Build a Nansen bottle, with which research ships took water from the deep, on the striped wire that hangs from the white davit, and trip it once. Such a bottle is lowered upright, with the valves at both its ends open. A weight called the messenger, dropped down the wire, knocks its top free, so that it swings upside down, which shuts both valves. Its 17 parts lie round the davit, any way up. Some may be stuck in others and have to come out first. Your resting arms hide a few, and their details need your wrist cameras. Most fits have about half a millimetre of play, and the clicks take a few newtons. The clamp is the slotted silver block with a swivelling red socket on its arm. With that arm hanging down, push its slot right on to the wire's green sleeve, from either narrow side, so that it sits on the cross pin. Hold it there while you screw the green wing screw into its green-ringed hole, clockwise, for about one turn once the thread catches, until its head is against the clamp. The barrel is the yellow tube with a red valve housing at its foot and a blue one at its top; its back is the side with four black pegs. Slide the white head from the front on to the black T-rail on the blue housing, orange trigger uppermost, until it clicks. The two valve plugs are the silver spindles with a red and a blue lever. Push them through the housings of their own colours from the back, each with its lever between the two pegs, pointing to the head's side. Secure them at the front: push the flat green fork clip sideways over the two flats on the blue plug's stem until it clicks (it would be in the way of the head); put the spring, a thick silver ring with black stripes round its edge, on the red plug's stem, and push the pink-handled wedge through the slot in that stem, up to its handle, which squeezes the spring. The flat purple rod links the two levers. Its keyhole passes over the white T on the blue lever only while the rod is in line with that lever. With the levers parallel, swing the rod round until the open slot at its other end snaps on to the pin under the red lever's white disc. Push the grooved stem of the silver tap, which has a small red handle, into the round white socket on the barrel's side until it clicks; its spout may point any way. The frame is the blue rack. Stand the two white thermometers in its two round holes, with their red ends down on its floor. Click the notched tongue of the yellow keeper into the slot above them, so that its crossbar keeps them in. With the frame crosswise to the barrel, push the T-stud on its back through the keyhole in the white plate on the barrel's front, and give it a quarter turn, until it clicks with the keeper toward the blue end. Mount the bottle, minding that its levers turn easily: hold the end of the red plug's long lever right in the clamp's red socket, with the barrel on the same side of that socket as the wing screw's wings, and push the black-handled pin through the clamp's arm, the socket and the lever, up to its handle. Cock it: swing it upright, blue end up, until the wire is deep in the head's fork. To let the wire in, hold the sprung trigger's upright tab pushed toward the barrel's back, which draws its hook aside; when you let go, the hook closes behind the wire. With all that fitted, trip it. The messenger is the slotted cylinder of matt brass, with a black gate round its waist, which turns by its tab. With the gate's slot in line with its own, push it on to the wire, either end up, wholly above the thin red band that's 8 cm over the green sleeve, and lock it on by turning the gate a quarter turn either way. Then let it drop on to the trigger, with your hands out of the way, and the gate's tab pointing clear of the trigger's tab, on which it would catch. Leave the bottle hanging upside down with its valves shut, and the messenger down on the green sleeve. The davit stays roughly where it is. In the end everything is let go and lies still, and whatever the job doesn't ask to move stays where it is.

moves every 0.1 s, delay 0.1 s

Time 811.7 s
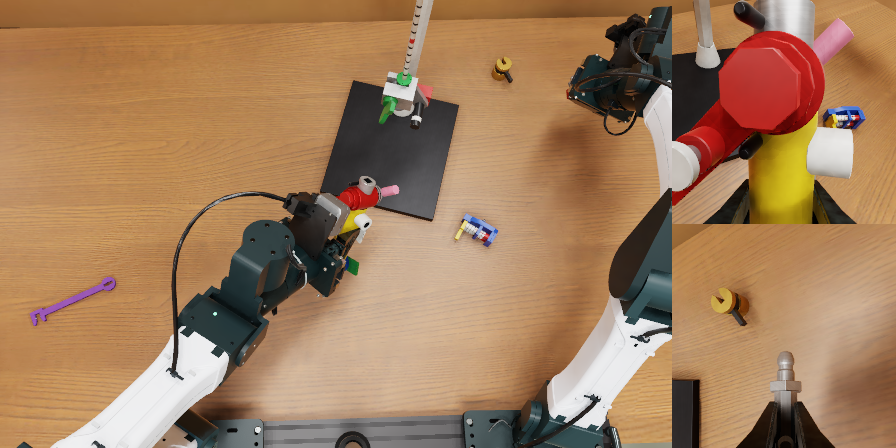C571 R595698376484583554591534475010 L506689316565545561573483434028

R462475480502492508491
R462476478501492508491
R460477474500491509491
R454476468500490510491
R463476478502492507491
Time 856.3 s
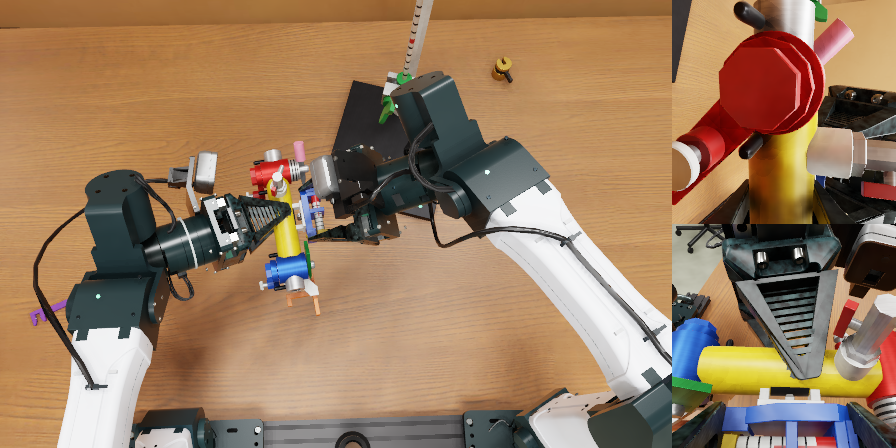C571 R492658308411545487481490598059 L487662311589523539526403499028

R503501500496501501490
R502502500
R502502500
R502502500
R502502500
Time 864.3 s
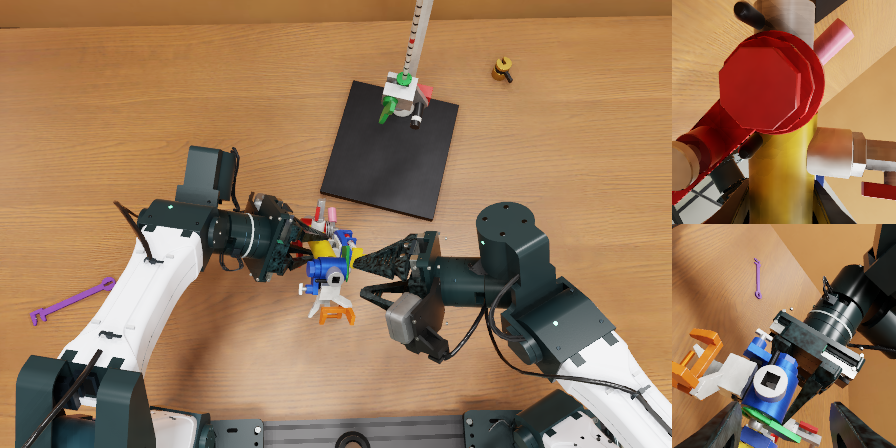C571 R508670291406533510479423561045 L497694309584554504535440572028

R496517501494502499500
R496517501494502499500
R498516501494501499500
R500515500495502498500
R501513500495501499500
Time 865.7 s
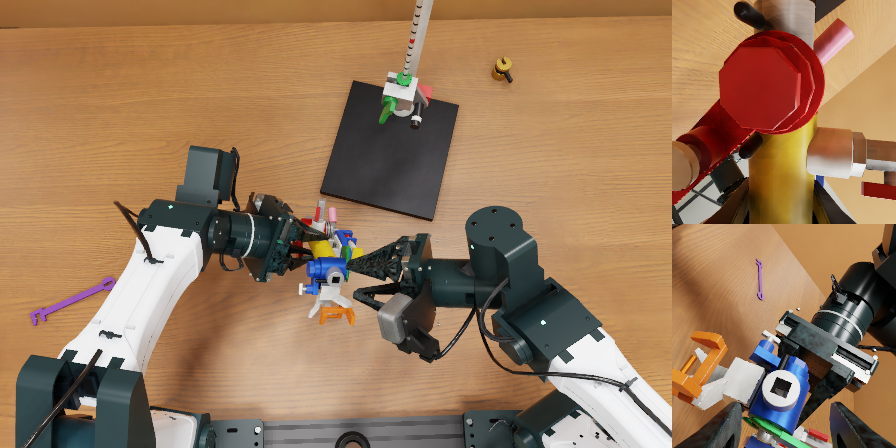C571 R506673291406533510480425563045 L497694309584554504535440572028

R501506501497501499500
R501503501
R500502501
R501502501
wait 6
R500500501
R499499501
R499498501
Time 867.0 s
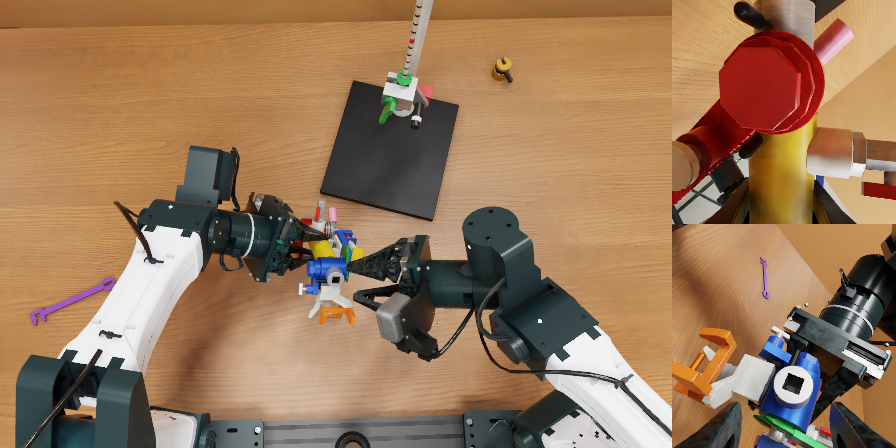C571 R506675291406534509480426565045 L497694309584554504535440572028

R499496502499501499500
R499496502
R499494502
R498491502
R498491502
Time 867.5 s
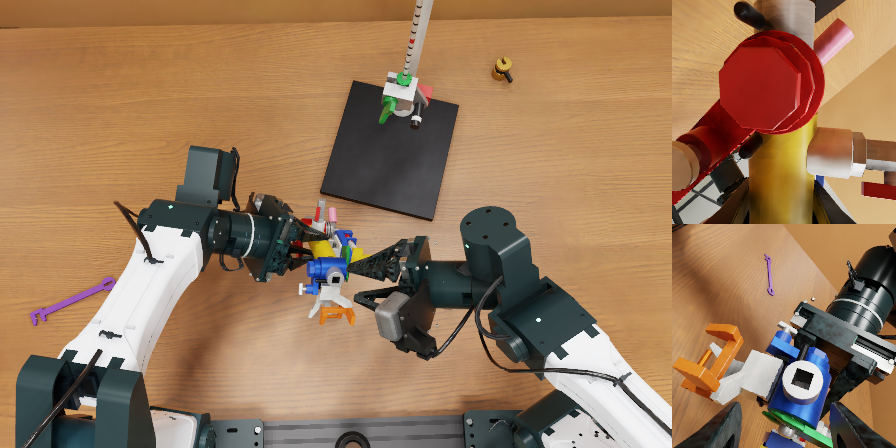C571 R506676291407536509479429567045 L497694309584554504535440572028

R498491502
R498491502
R498490502
R498490502
R498490502
R498490502503500501500
R498490502
R498490502
R497490502503500502500
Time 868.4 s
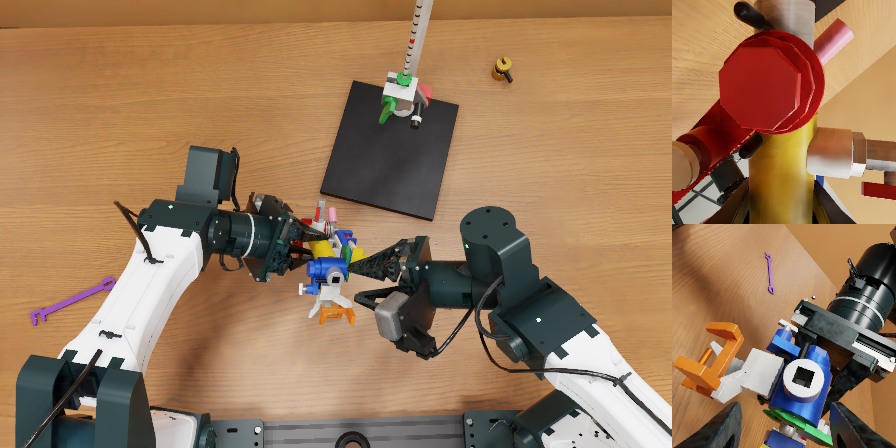C571 R507676291407536510479429567045 L497694309584554504535440572028

R497490501502500502500
R498491501
R498491501
R498491501503499501500
R498491501503499501500
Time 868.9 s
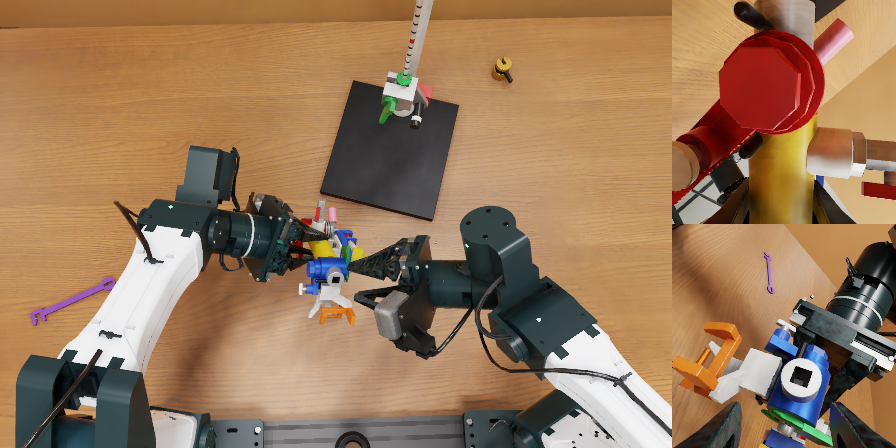C571 R506676292407536510479429567045 L497694309584554504535440572028

R498491501503499502500
R498493500
R498494500
R498494500
R498494500
R498494500
R498494500
R499495499
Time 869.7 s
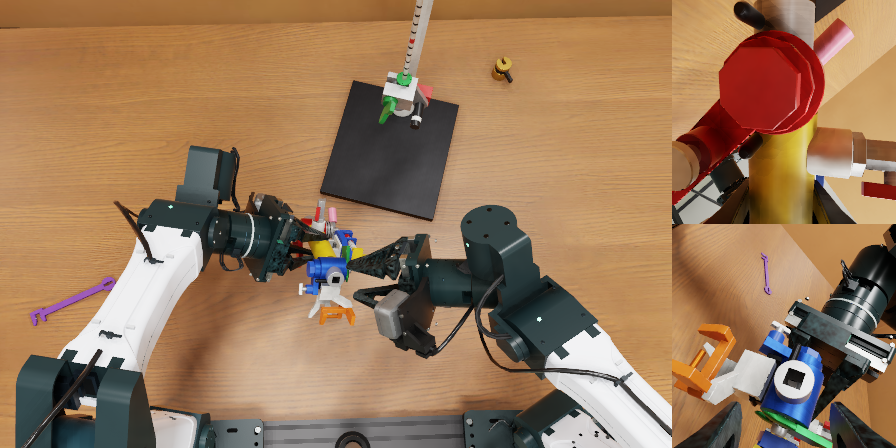C571 R506675292407536510480428566045 L497694309584554504535441572028

R499495499
R499495499
R499495499
R498495499
R498495499
R498496500
R499496500
R499496500
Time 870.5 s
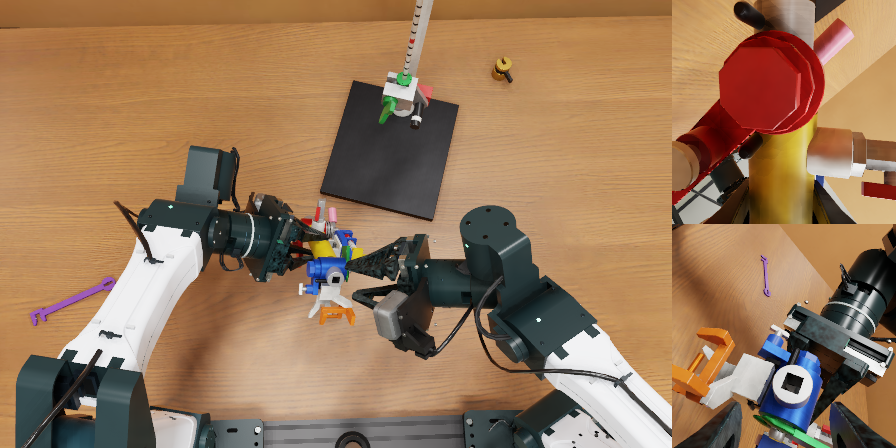C571 R506675292407535510480428566045 L497694309584554504535441572028

R499497500
R500497500
R500497501
R500497501
R500497501
R500497501
R500497501
R500497500
R500498500
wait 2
R499499500
R497500501
R495501501
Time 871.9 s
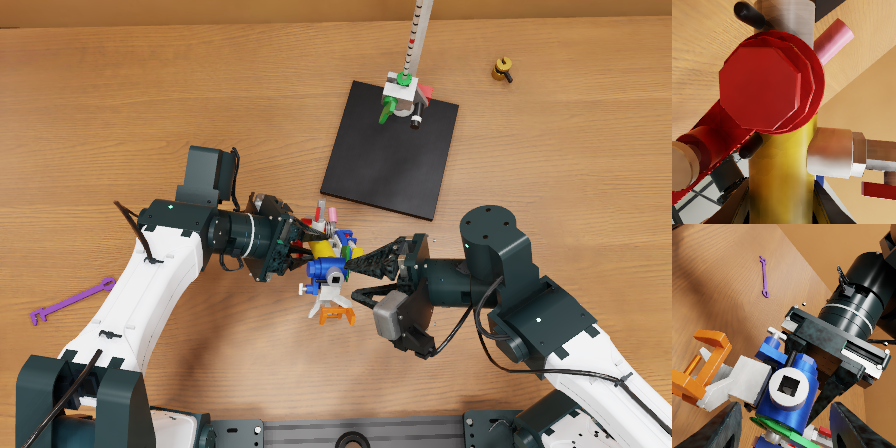C571 R505674292407534510480426565045 L497694309584554504535441572028

R493504501
R494506501
R495507502498501498500
R496507502498502498500
R497506503
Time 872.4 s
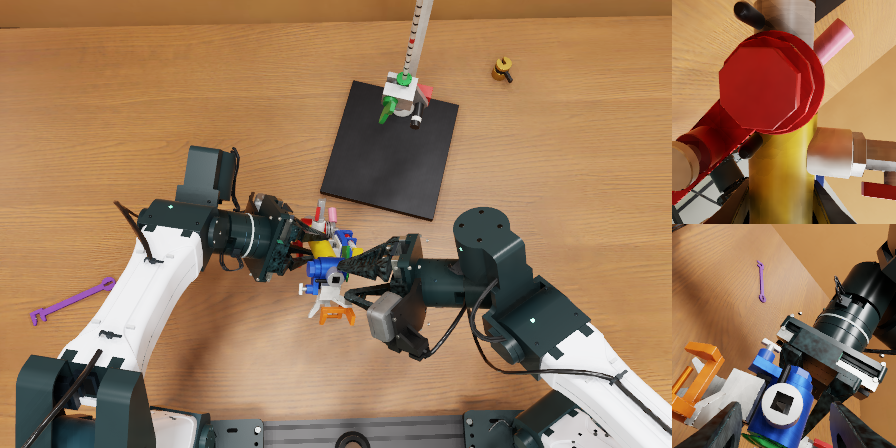C571 R503673291406534509480426564045 L497694309584554504535441572028

R498505502
R499506502
R500505502
R500506502
R500506502
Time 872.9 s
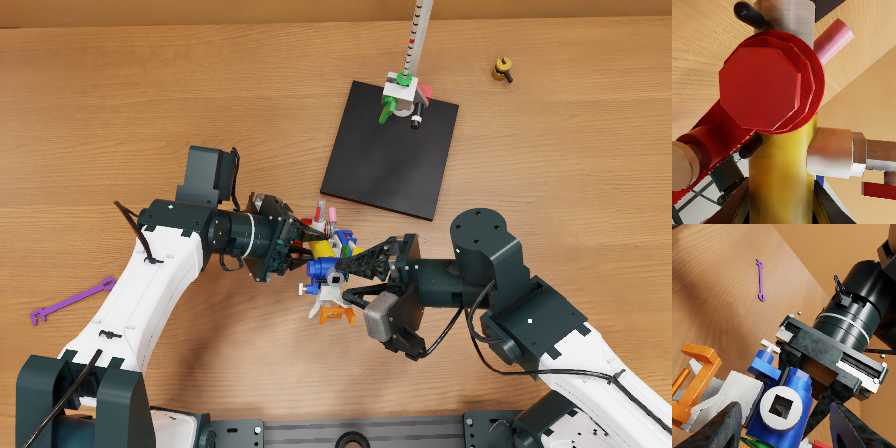C571 R503673292406534510480426564045 L497694309584554504535441572028

R500506502
R500506502
R500506502
R500505501
R500503501
R500502500
R500502500
